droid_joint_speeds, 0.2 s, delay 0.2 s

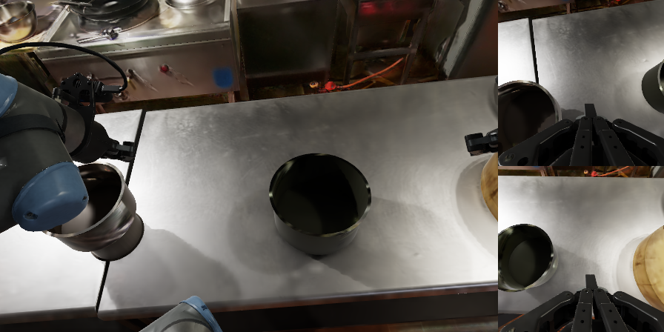R joints -73 -54 -120 -67 86 7, 385 -344 360, 48 7 -87, 14 -99 0, 1. L joints -52 -53 -119 -77 71 39, 380 325 358, 47 -5 -88, -10 -100 0, 0. Camera -18 -7 827, 61 12 -78, 7 -99 -10

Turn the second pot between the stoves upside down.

[-0.03, -0.02, -0.13, 0.19, 0.09, -0.16, 1.00, -0.11, 0.00, -0.12, 0.15, 0.00, 0.02, 1.00]
